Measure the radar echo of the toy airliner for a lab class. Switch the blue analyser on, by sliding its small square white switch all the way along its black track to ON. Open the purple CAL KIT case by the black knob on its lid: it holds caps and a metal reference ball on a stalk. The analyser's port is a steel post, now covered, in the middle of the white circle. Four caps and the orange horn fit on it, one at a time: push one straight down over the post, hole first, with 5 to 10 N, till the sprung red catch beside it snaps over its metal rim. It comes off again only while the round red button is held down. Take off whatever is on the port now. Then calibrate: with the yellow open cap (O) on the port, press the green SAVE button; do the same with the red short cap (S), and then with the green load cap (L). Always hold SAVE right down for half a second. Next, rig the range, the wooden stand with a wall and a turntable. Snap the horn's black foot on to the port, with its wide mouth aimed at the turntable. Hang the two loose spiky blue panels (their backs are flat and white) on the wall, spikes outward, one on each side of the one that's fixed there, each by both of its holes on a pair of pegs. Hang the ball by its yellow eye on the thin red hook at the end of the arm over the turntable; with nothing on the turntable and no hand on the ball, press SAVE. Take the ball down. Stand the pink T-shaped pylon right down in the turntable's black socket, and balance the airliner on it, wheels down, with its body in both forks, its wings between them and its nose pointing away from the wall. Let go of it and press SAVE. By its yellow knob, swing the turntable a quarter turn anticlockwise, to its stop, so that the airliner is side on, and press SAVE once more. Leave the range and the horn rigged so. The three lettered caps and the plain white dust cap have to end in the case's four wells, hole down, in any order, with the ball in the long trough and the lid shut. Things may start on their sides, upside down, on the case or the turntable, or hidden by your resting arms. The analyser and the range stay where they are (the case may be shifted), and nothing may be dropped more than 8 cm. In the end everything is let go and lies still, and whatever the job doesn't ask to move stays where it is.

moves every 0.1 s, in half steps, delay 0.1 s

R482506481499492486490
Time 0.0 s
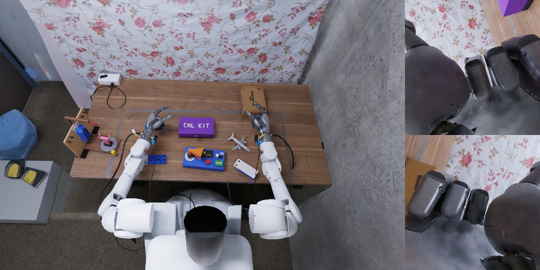C561 R575780449417495556449466421094e600765303 L464787444596501527475546585095e416764307

R465514463498486472490
R456518452497484468486
R452520450497482468490
R452520450497482468485
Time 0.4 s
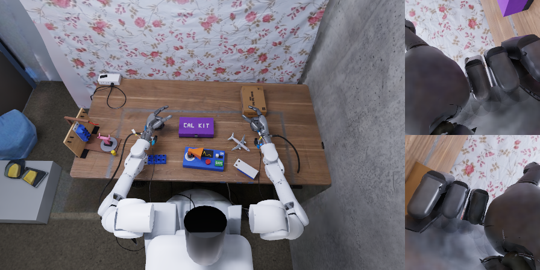C561 R569782443413511548451474417076e605762299 L464787444596501527475546585095e416764307

R454518452497482468491
R452518450497482468486
R452518450497482468490
R452518450497482468486
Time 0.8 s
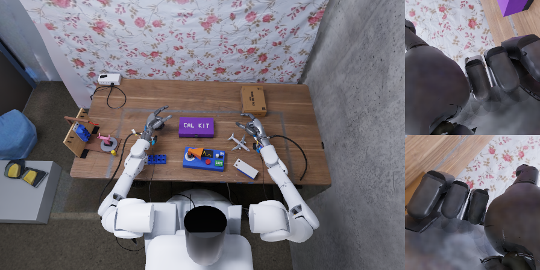C561 R560786433413532537456484412056e612757295 L464787444596501527475546585095e416764307

R452518450497482468491
R452516452499482468486
R452516450499482468490
R452516450497482468486
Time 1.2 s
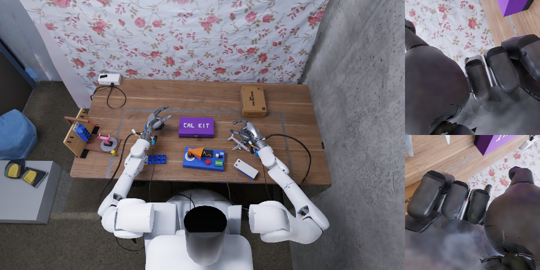C561 R551790424419553526465492407035e619751293 L464787444596501527475546585095e416764307

R450516450497482468491
R448514450497480468486
R448516448497480468490
R450514450497482468490
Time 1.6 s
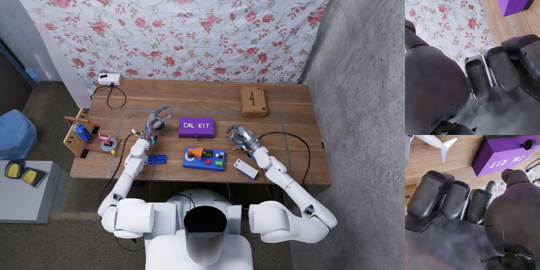C561 R544793416429569517474497404017e623745293 L464787444596501527475546585095e416764307

R450512450497482468495
R448512450499482468494
R448510452499482468500
R450510454498482472500
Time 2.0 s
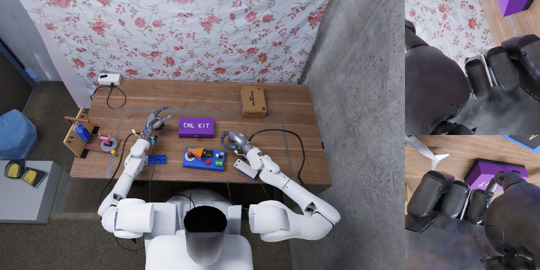C561 R534797406449586508486501401000e625742296 L464787444596501527475546585095e416764307

R457508461498484476500
R465508469499488482500
R476502482499494490500
R481502484499494492500
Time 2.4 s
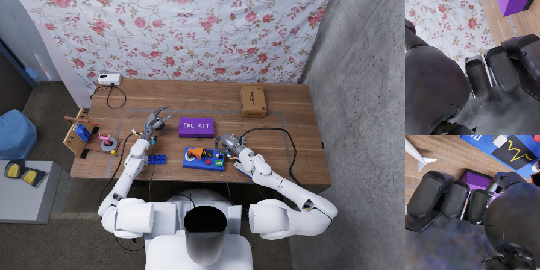C561 R527799399462593503496501400000e624742301 L464787444596501527475546585095e416764307

R485502485499494490500
R483504483499494492500
R483502487499494492500
R485504487499496492500
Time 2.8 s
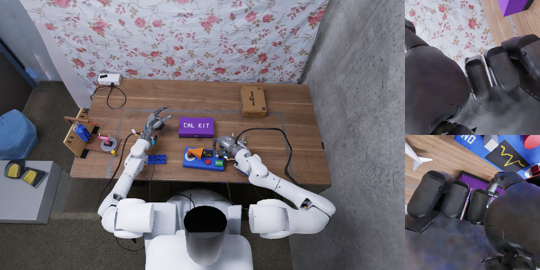C561 R525800396469595501499501400000e623743303 L464787444596501527475546585095e416764307

R485500489500496494500
R485502487498496494500
R489502491500496494500
R492500495
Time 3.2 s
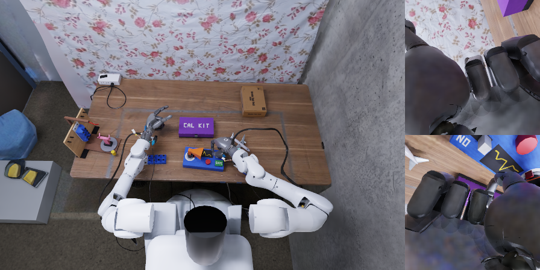C561 R523801394474596500502500400000e622744304 L464787444596501527475546585095e416764307

R496500496
R498498500
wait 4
R502526502
R504554504
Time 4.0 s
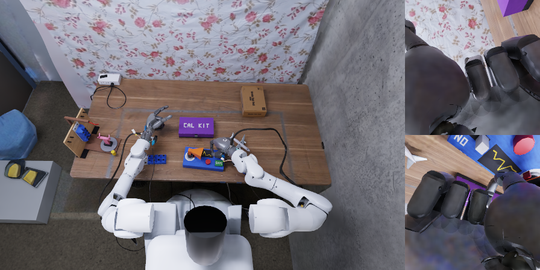C561 R522801394474597500503501400000e621745305 L464787444596501527475546585095e416764307

R508568501
R510564497
R518542497
R526526496
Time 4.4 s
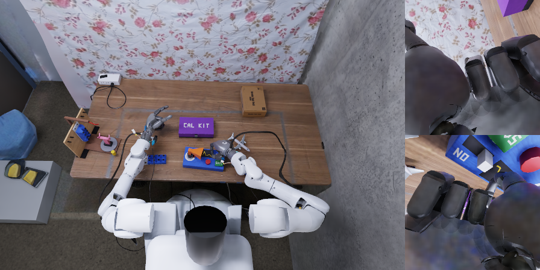C561 R522810395474597500503501400000e620747304 L464787444596501527475546585095e416764307

R532512497
R534504499
R538504499
R538504499
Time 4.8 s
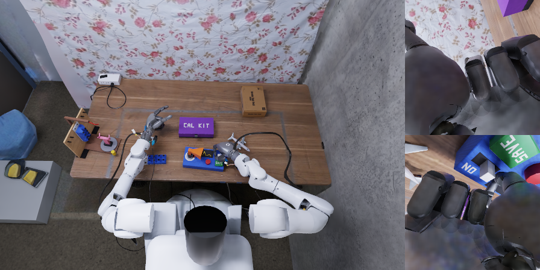C561 R528813393474596499503500400000e623744302 L464787444596501527475546585095e416764307

R526504500
R512502501
R508502503
R508502503
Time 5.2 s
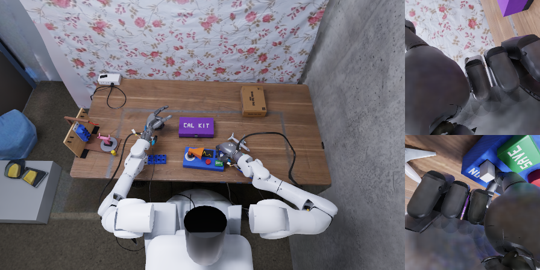C561 R530813393474596499504500400000e624742301 L464787444596501527475546585095e416764307

R490468505
R472436506
R471440510
R482470505
hold
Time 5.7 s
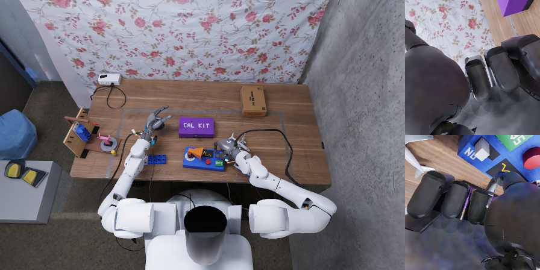C561 R527806394474597500503500400000e624742303 L464787444596501527475546585095e416764307

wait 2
R486496525506502503514
R474494552512504505511
R474496552510504505508
R468496549508506503513
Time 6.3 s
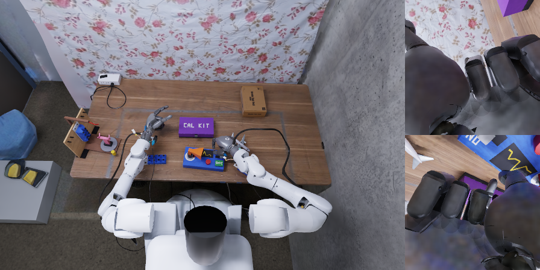C561 R525804399473596504501505400008e621745304 L464787444596501527475546585095e416764307

R460494555508508501513
R459494544504506502507
R459496542504508502515
R457494542504508502515
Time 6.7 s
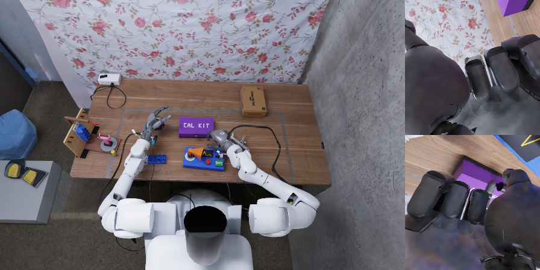C561 R517803410472595511496511401023e613753310 L464787444596501527475546585095e416764307

R455496534502506504508
R476498520
R481500518502502502507
R484500521504500502507
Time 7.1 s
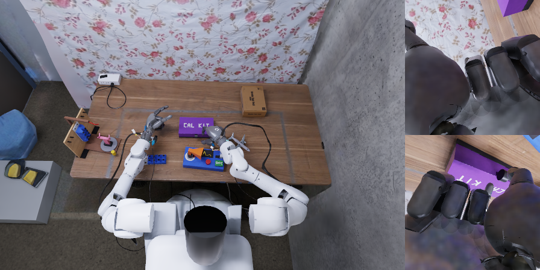C561 R510802416470594514492512401034e605758315 L464787444596501527475546585095e416764307

R482498522504498504500
R485500517
R487500515502500502500
R489498513504498502500
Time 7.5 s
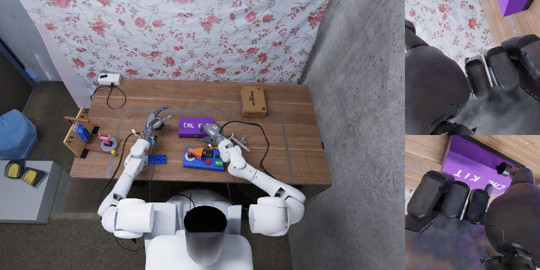C561 R507801419468594516492514401038e603759317 L464787444596501527475546585095e416764307

R489500511
R489500511502500502500
R489498511
R495500506
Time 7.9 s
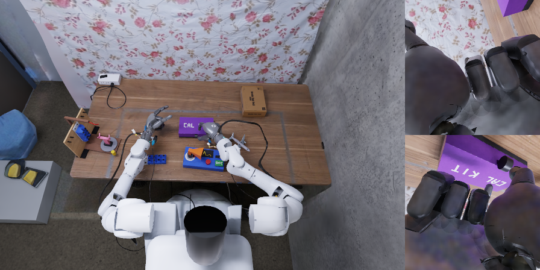C561 R505801422467593518492516402038e601759318 L464787444596501527475546585095e416764307

R498500502
hold
hold
R490518501502498502500
R484532501502496502500
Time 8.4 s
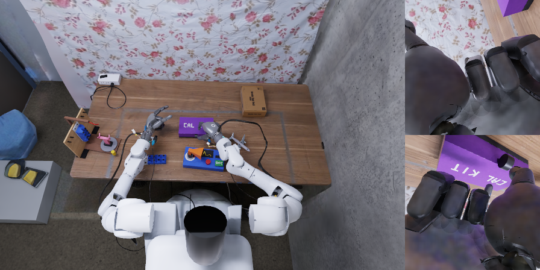C561 R505801423467593518492517402038e600759319 L464787444596501527475546585095e416764307

R486540497
R490534499
R490526499
R492522499498498500500
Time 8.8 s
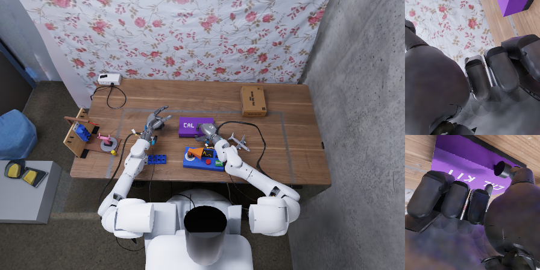C561 R502807423466592518493517402038e598761319 L464787444596501527475546585095e416764307

R494518499
R494516500
R492514503
R492516503
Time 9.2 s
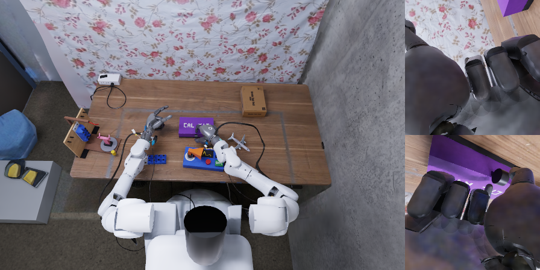C561 R501810423466592517494516401038e597762319 L464787444596501527475546585095e416764307

R496510502
R498504500502498498480
R500498500502498500480
R500500500500500500491
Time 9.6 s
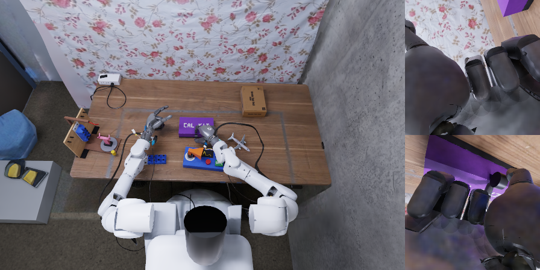C561 R500811423466592517495517402027e596762319 L464787444596501527475546585095e416764307

hold
hold
hold
R502500500500500500479
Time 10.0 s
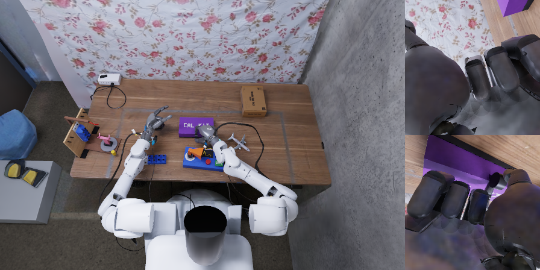C561 R500812423466592517495516401022e596762319 L464787444596501527475546585095e416764307

R502500500500500500479
R500500500500500500480
R500500500500500500480
R500500500500500500480
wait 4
R501470516
R501440530
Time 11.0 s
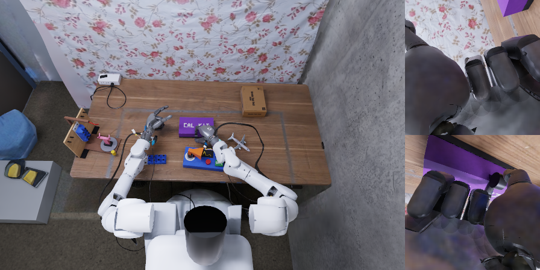C561 R500811423466593517495516401022e596761320 L464787444596501527475546585095e416764307

R500418550
R499418558
R500430566
R500438570
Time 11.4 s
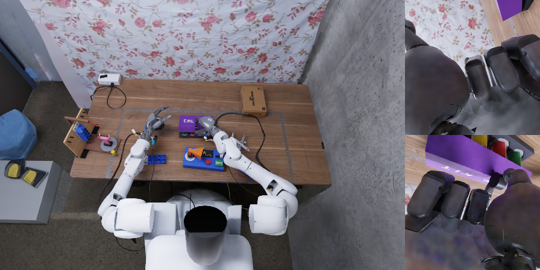C561 R500798431466593517495516401022e596758326 L464787444596501527475546585095e416764307

R500450572
R500460572
R500476552
R501484554
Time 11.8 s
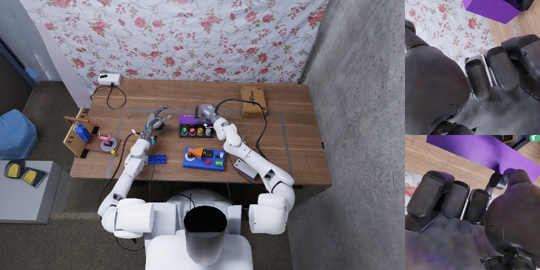C561 R500790444466592517495516401022e592754335 L464787444596501527475546585095e416764307

R499486564
R498490552
R499498554
R499500562
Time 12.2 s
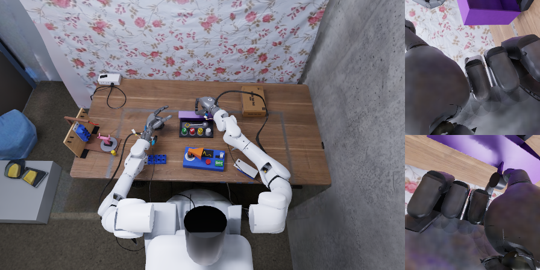C561 R500787455466592517495517402022e588750342 L464787444596501527475546585095e416764307

R498502552
R498508544
R498510542
R499512536
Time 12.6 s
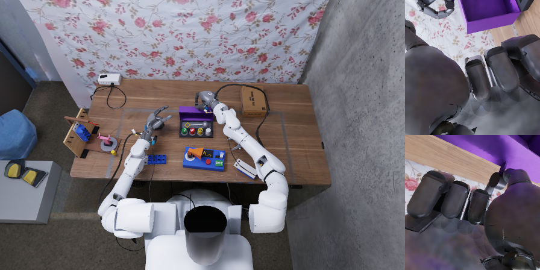C561 R500788464466592517495517402022e583747347 L464787444596501527475546585095e416764307

R499510530
R498508520
R497508516
R499508514
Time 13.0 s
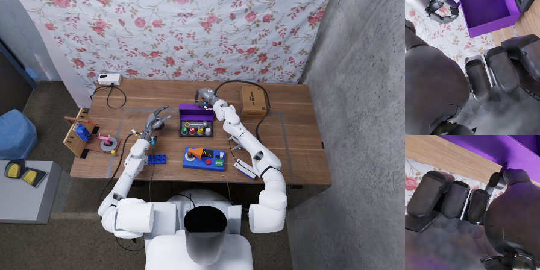C561 R500789471466592517495516401022e578744350 L464787444596501527475546585095e416764307

R501510514
R501512514
R503514514
R503516512
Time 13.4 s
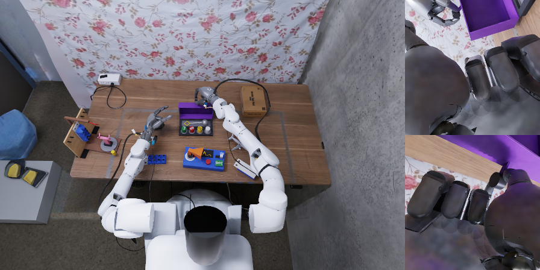C561 R500789473465592518495517402022e575742352 L464787444596501527475546585095e416764307

R504514506
R504514500
R504514498
R504512498
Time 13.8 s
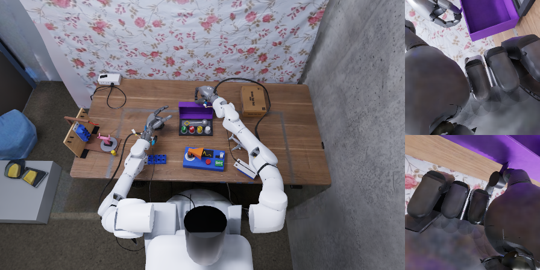C561 R499790475465592518495517402022e574741353 L464787444596501527475546585095e416764307

R504512498498500498514
R504512496
R504512496
R502506498500500500490
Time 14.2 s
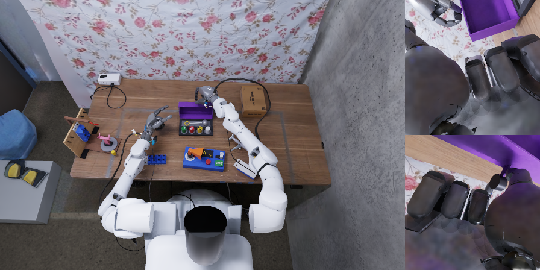C561 R500791475466592518495517402029e574741353 L464787444596501527475546585095e416764307

R500504498500500500489
R500504498500500500494
R500502498500500500494
R500502498500500500494
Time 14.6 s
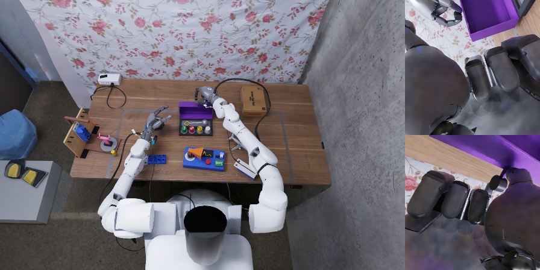C561 R500791475466592518495517402029e574741353 L464787444596501527475546585095e416764307

R500502498500500500515
R500502500500500500515
R500502500500500500509
hold
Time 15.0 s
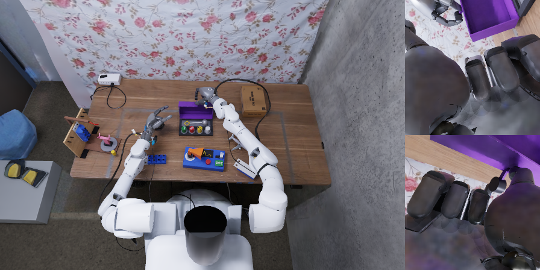C561 R500792475466592518494517402037e574741353 L464787444596501527475546585095e416764307

hold
hold
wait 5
R502480500 L509500485501508514493
R508460501 L518500470504518528493
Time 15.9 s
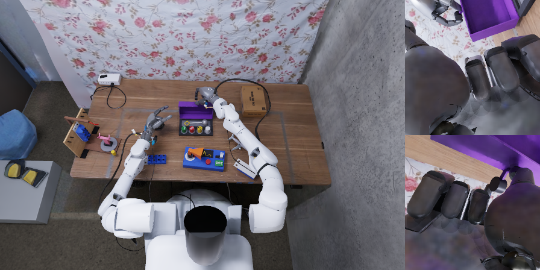C561 R500792475466593517495516402038e574741353 L464787444596502526475545586093e415763307

R513442509 L521498462505522534492
R517434513 L523502460505522534495
R538450497502506500491 L523502464504518530493
R559470481500510500491 L519502468502516526495
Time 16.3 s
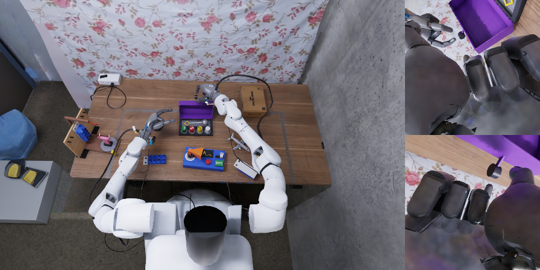C561 R503784475467593517495516401038e578740353 L468787437596523514478537590082e408759306

R564486473498510498500 L516502473502514522500
R548488456496508500494 L516500473502514522495
R538480445496508500493 L518502472502516522495
R535482439496508502500 L518500472504516522500
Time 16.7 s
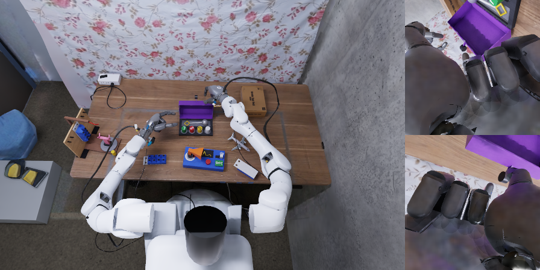C561 R514781468469594516489513401027e589743347 L471787432593538505482533593073e403754305

R529482437496508502495 L516498477504514522495
R527486434496508502494 L516498475504514524495
R520486432496508500500 L516498475504516524500
R518488430494506500495 L516498475502516522495
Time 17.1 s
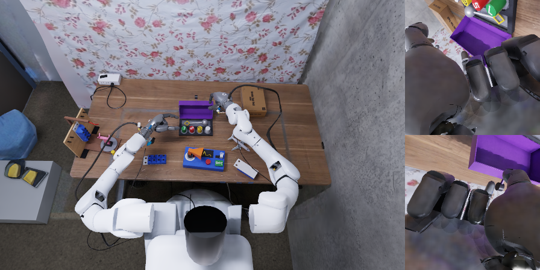C561 R520780454469594513483508402020e597746339 L475788427586552497487528595067e399750305

R514490431494506502495 L516498475502514522494
R516492432496506502500 L516496475504514522500
R512496429496506500500 L518498474504516524495
R510498427494506500500 L518498474504516524495
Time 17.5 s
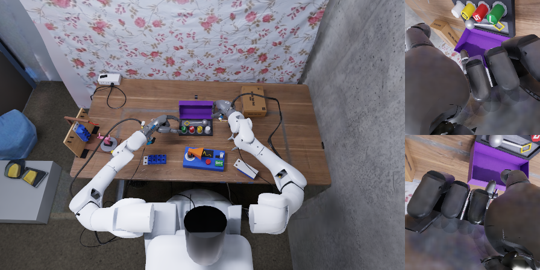C561 R523780440470595510479503402014e603748332 L478788422576564490492524597059e395745306

R506500429494506502500 L516496477504514522500
R506504431494506502493 L516496475504514522495
R504508429494504500493 L516498475504514522494
R502510430494504500500 L518498474504514522500
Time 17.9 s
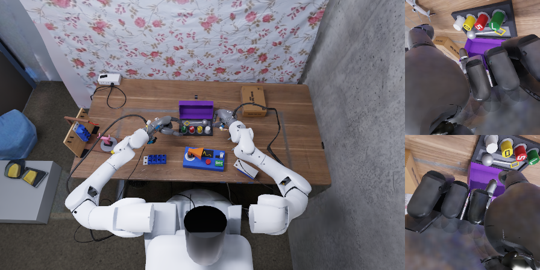C561 R525781426469595506475498403006e607750326 L481788417563576484498521598051e393741308

R498514430494502500500 L518498474504514522495
R496520428494502500500 L518496474504516524495
R496522430494502500500 L516496475504516522500
R492528432494502500496 L518496476504514522496
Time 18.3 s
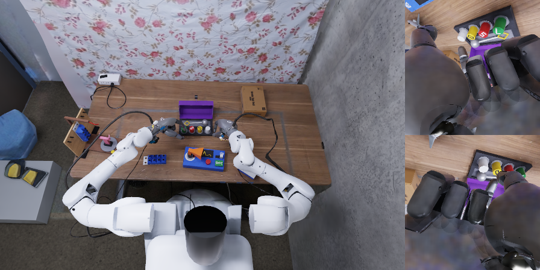C561 R524784414469595502473494404004e610751321 L483788412551584481504520598044e392738310

R491532435494502499500 L518498474502514524495
R489534435494502499500 L520496474502514522500
R485540437494500500500e491528461 L518494476504514522500
R483544439494498500500e486532453 L516496475504516522500
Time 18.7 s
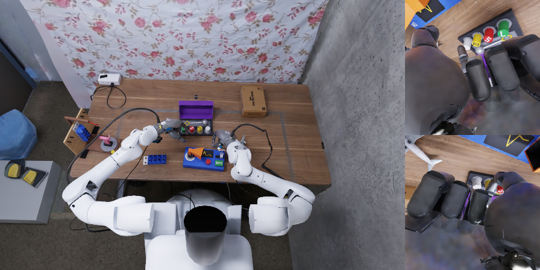C561 R522791400470595498472490405000e610753315 L487788407533592478511519597039e391736314

R483548439492500501500 L518496474504516522500
R486544451494500500500 L518496478504514520500
R485540459 L520496480503512516500
R487532469498498498500 L517496483503510512500
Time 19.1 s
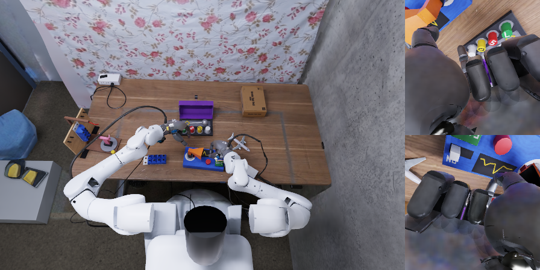C561 R519800389470595494473485405000e608758308 L489788402516596478518519596039e392735317

R490528475e483522469 L513498485501508510500
R493522483498500500500e481524465 L509498489501506510500
R497518486 L509496493502504506500
R506506500 L511496491503506508500
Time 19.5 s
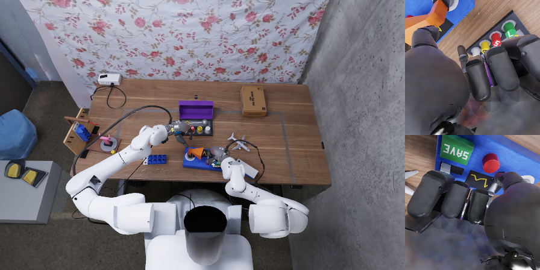C561 R516806384470595491474483405000e605762303 L491787400508597478521520596039e393735320

R504498506 L509500487501508510500
R504496506e489510485 L513498485501508510500
R504496506e487512483 L511498487503508512500
R504498504 L513498487503508512500
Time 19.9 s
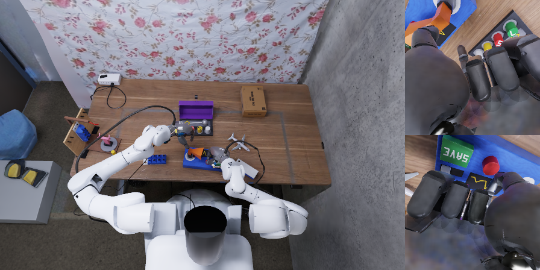C561 R516806383470595491474483405000e605763301 L492788397500598479524520595039e395735322

R507498507 L513498487501506510500
R505496508 L509498491
R502498504e491508491 L506498498
Re491508491
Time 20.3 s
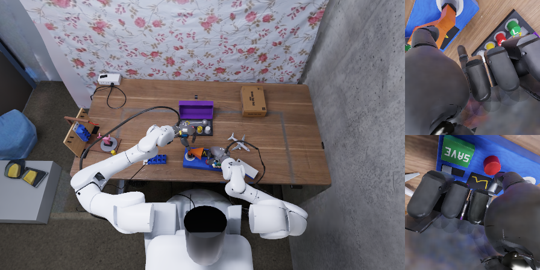C561 R517806384470595492473484405000e604763300 L494787395494598480526521594039e396735325

hold
hold
hold
hold
hold
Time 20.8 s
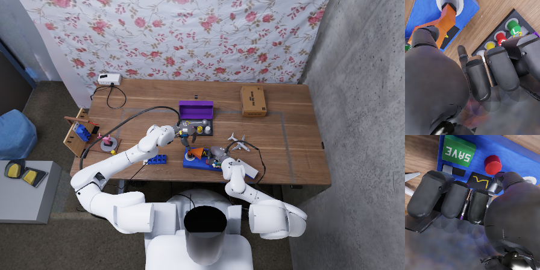C561 R517806384470595492473484405000e603764299 L494787395494598480526521594039e396735325

hold
hold
L500518496
L499532492
L499538486
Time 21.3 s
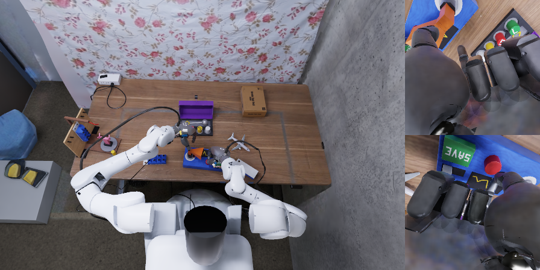C561 R517806384470595492473484405000e603764298 L494789396494598481526520594039e396735325

L499532486498502500500
L497526490
L497522492
L498520494
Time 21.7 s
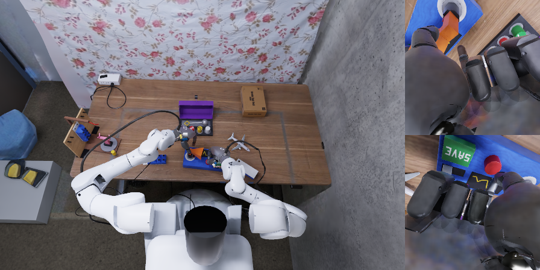C561 R517806384470595492473484405000e603764298 L494794394494598480527521594039e396737323

L498518494498500500500
L498518494
L498518494
L500512494
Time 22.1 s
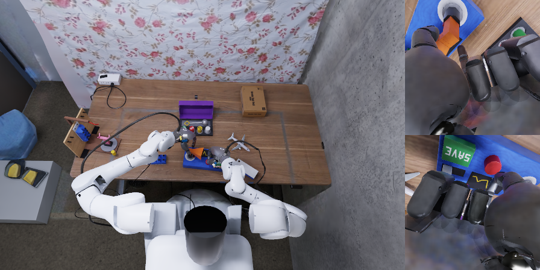C561 R517806384470595492473484405000e603764298 L494797393494598479526521594039e396738322

L500506496498502500481
L500502498500500500481
L500500498500500500493
hold
